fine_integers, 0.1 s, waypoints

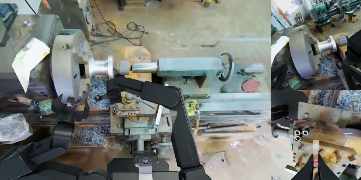R 433 134 1184, -6 -7 -100, 98 19 -7, 7. L 344 298 1449, 94 -2 -33, -12 -95 -29, 100. Camera 35 51 2188, 42 -2 -91, -3 -100 1
43296,13427,118399,-19876,-24268,1447,704,34412,29847,144878,-24022,4091,-17039,9956

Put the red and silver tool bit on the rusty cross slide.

51190,12216,120744,-21310,-23127,-1222,0,34410,29839,144876,-24017,4104,-17035,9925
